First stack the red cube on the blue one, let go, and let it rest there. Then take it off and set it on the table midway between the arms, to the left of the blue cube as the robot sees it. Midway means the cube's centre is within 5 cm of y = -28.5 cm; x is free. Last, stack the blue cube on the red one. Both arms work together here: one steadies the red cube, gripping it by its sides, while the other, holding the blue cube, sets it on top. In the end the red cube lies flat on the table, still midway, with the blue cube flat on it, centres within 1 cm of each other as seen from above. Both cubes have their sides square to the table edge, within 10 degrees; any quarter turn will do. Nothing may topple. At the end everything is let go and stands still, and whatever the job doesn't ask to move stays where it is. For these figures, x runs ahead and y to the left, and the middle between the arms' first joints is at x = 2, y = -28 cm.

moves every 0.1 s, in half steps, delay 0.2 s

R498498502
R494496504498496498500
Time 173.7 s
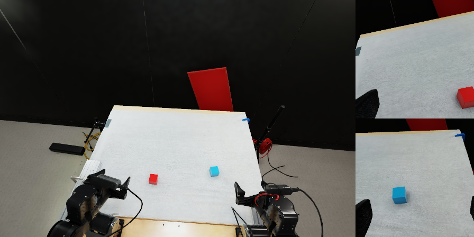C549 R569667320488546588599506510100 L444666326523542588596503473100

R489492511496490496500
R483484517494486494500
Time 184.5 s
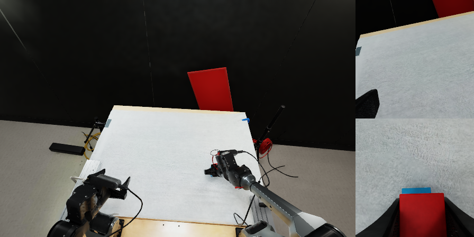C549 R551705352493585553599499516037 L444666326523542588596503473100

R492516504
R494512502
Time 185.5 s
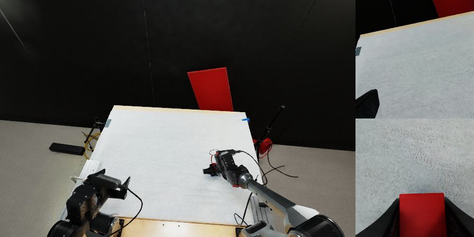C549 R549708353491584553599500517047 L444666326523542588596503473100

R498500500500500500505
R502488492
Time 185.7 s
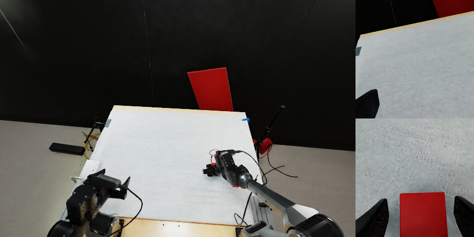C549 R549708353491584553599500517068 L444666326523542588596503473100

R503476484
R504458474
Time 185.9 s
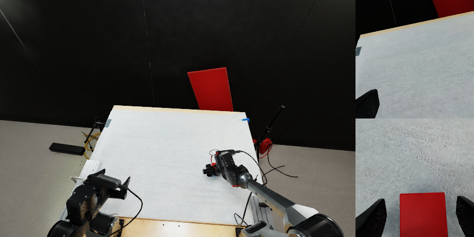C549 R549708353491584553599500517070 L444666326523542588596503473100

R504446468
R503458476
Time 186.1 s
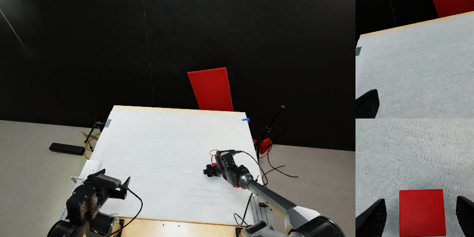C549 R550707352491585552599500517070 L444666326523542588596503473100

R501474488
R502484498
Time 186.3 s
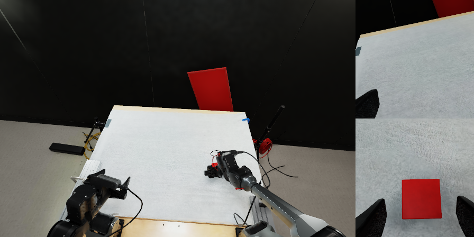C549 R550703349491585552598500518070 L444666326523542588596503473100

R502486502
R502486502
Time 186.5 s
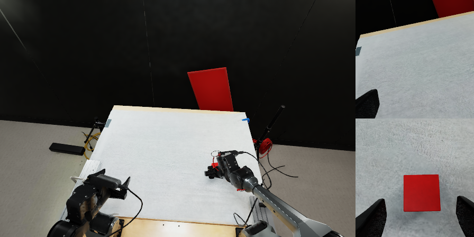C549 R550702348491585551598500518070 L444666326523542588596503473100

R502486502
R500490502
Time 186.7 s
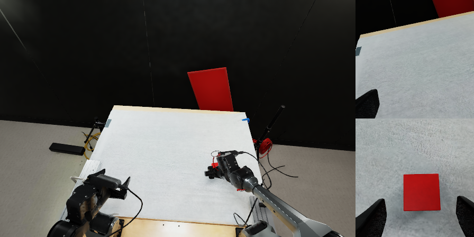C549 R550702348491585551598500518070 L444666326523542588596503473100

R500494502
hold
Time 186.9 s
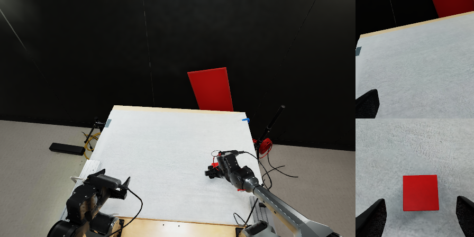C549 R550701349491585552599500517070 L444666326523542588596503473100

hold
hold
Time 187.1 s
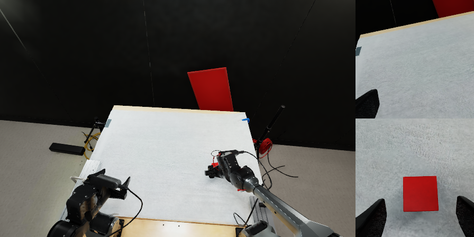C549 R550701349491585553599500517070 L444666326523542588596503473100

hold
R498514508
R497530516
R497538520
R497542520
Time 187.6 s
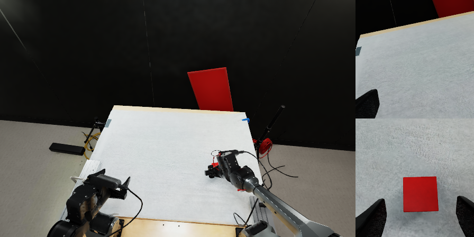C549 R550701349491584553599500517070 L444666326523542588596503473100

R501536514
R502530508
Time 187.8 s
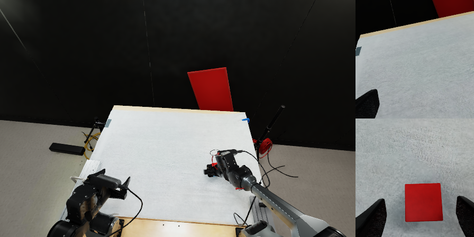C549 R549704352491584554599500517070 L444666326523542588596503473100

R504524504
R504520500
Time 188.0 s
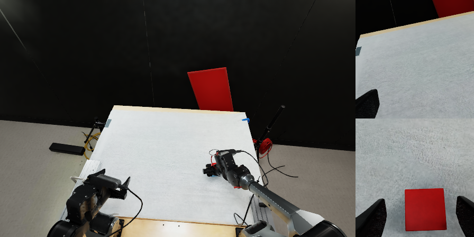C549 R549705353491584554599500516070 L444666326523542588596503473100

R504518498496498500460
R504516496496498500460
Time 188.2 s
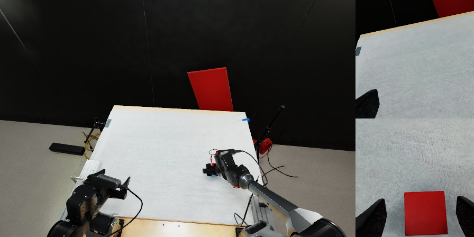C549 R549705353491584554599500516070 L444666326523542588596503473100

R504516496496498500469
R502516496496496500488
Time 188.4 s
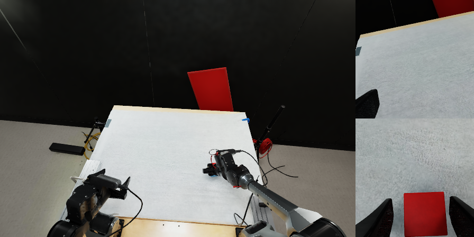C549 R549705353491584554599500516046 L444666326523542588596503473100

R502498496496498498489
R502482494496498498489
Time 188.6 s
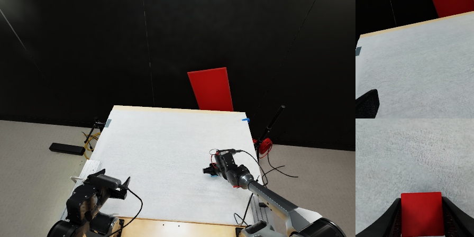C549 R549705353491583554599500516037 L444666326523542588596503473100

R480468499496504498489
R456458505498508500490
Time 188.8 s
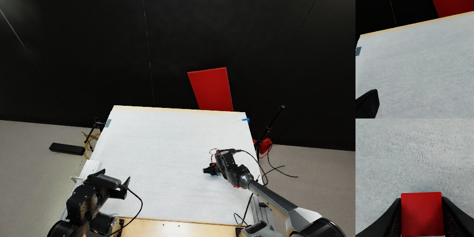C549 R549705353491584554599500517037 L444666326523542588596503473100

R431464512502512502490
R421480517502516500490
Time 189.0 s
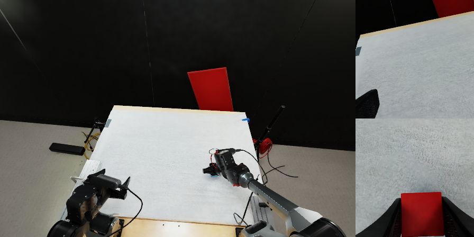C549 R547703353491585552599500517036 L444666326523542588596503473100

R417494517502516500490
R417502517502516500490
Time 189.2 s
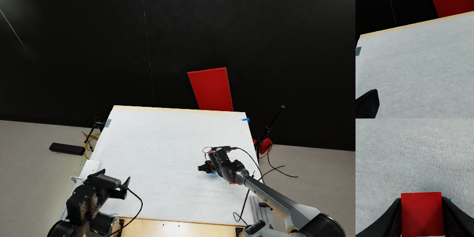C549 R542701354492585552599500515036 L444666326523542588596503473100

R417506517502516500490
R415506517504516500490
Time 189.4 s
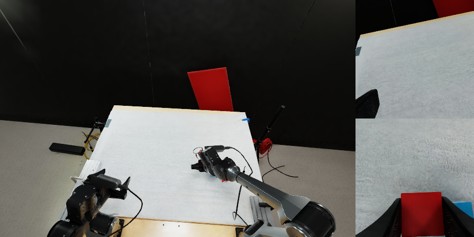C549 R535702355494585552599500511036 L444666326523542588596503473100

R421520517504518500490
R429532516504518500490
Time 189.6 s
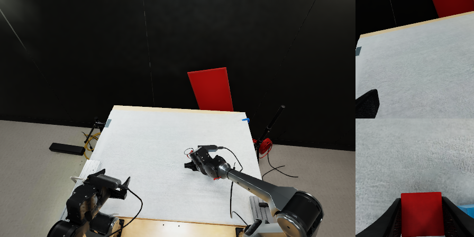C549 R528704357496585552600499508036 L444666326523542588596503473100

R449528511502514500490
R464530508504512500490
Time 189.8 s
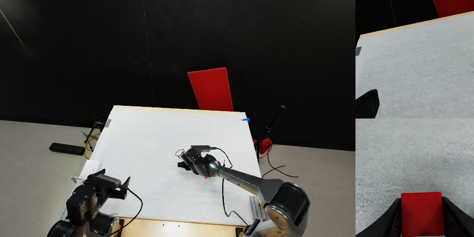C549 R520708358500585552600499502036 L444666326523542588596503473100

R473532510506510502490
R481528509506508502490
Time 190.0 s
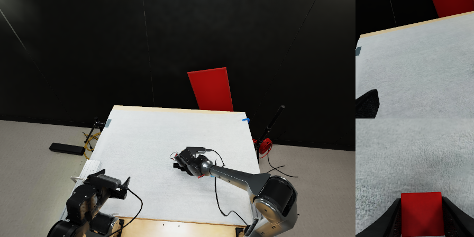C549 R517712358502586551600498499036 L444666326523542588596503473100

R487520509506506502490
R490512507 L510498507498508504484
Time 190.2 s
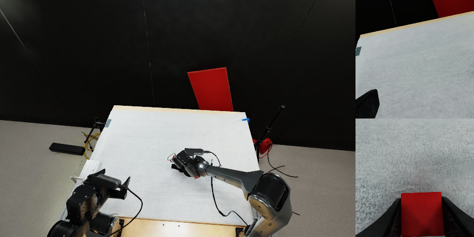C549 R516714358503586552600498498036 L444666326523542588596503473100

R494514500 L523496515494516506484
R498512496 L540494528491528513492
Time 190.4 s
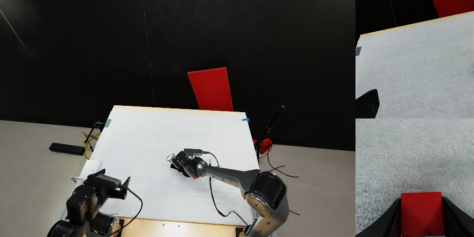C549 R515715360503584554600499496036 L444666326523543587596503473096

R498512494 L558488538491540513500
R500512494 L569484544491548513500
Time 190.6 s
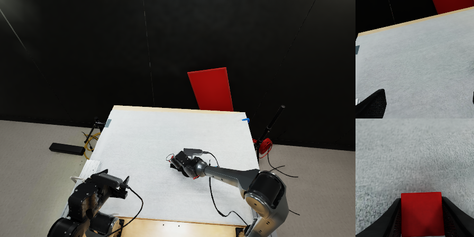C549 R515715360503584555600499496036 L445667327525546585595504470085

R500512494 L573486548493550510500
R500512494498500498536 L575490549493552510500
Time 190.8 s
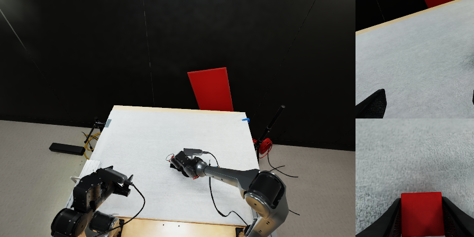C549 R515715360503584555600500496036 L449668331531551580591507460085

R500514494498500498536 L575496549495552508500
R500508494498500498524 L577500549494554506500
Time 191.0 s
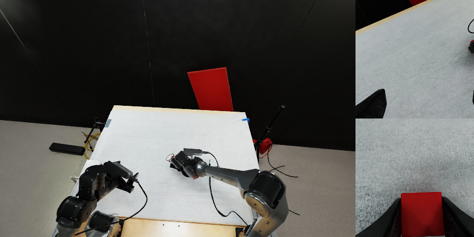C549 R515715360503584554600499496041 L455668334539556573585509448085

R496494500502500502506 L579506549496554504500
R496470492502500504513 L579512549496552500500
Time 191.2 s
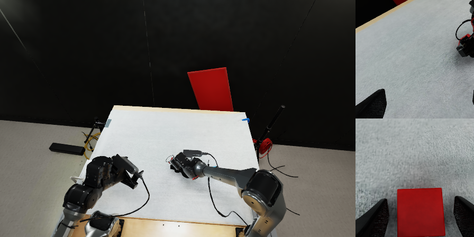C549 R515718359504585553600497496068 L460669339547559565577509437085

R497452482502500502513 L579516549498552498500
R497454484502500502506 L558508535500538496500
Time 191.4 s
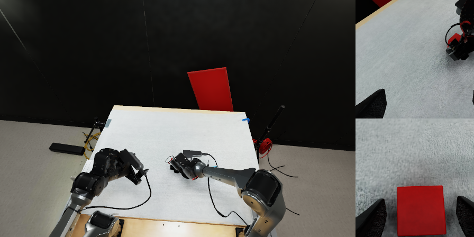C549 R515718359504585553600497496074 L466671343554562556567508426085

R501442476 L556512531500536496500
R504426470 L558518533500538494500
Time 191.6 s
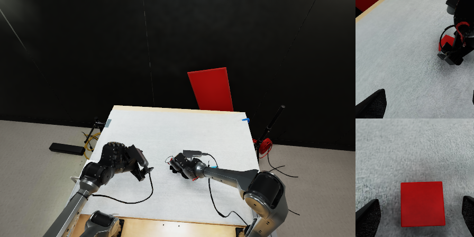C549 R515715357503585553600498497083 L472673346560564548557507418085

R504426474 L556516531500536494500
R531440478504496500500 L554522529502536492500
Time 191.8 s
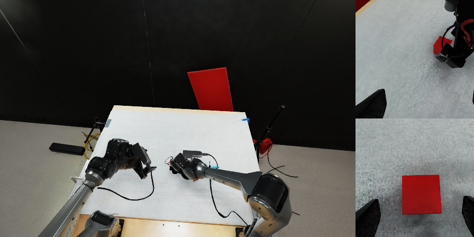C549 R515711354503585552600498497083 L476676349565564540548505413085

R559456480504492500500 L556526527501536490500
R577466477502488500500 L558528527501536490500
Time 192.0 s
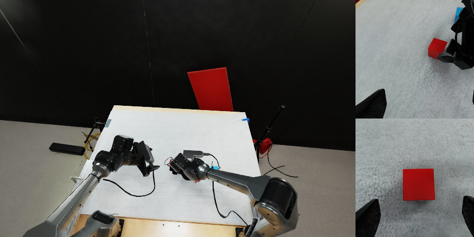C549 R515707352503585553600499497083 L479679351568565534542503409085

R585482481500486500500 L558532525501536488500
R583492487502486502500 L555536523501534486500
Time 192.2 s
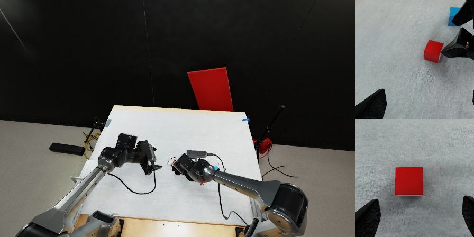C549 R520703350502584554600499499083 L483682353572564527534502406085

R584496491502486502500 L553538521499534486500
R560496496502488502500 L541524516501526488500
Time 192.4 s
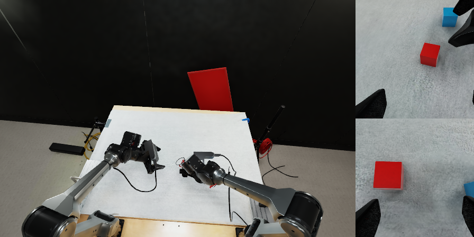C549 R527703348500585553600498503083 L487686355575562520526500403085

R554494499502488502500 L541528514501526486500
R552492499504490502500 L541532512501526486500
